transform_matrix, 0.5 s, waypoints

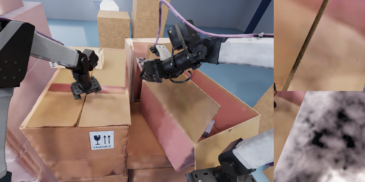R 330 -123 219, 57 41 -71, 40 -90 -19, 89. L 434 145 41, 34 1 -94, 37 -92 13, 69. Camera -117 33 520, 75 -18 -64, -16 -98 8
right matrix: 0.716 0.399 0.573 0.330 0.172 -0.896 0.408 -0.123 0.677 -0.194 -0.711 0.219; gripper: 0.089
left matrix: 0.867 0.367 0.337 0.434 0.388 -0.922 0.006 0.145 0.313 0.126 -0.941 0.041; gripper: 0.069

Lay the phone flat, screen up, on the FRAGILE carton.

right matrix: 0.825 0.259 0.501 0.334 -0.154 -0.751 0.642 -0.078 0.543 -0.607 -0.580 0.198; gripper: 0.048
left matrix: 0.838 0.401 0.371 0.422 0.534 -0.744 -0.402 0.113 0.115 0.535 -0.837 0.083; gripper: 0.077
